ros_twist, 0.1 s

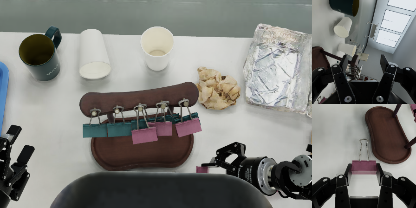R 282 -115 77, 12 66 -74, 99 -8 9, 50. L 320 249 213, 92 -31 -22, 28 16 95, 67. Camera 48 -13 1149, 35 1 -94, 2 -100 0

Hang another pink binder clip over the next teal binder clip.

right_twist: {linear: {x: -0.021, y: 0.137, z: 0.183}, angular: {x: 0.12, y: -0.33, z: -0.42}}
right_gripper: {position: 0.008}
left_twist: {linear: {x: 0.000, y: 0.000, z: 0.000}, angular: {x: 0.00, y: 0.00, z: 0.00}}
left_gripper: {position: 0.068}
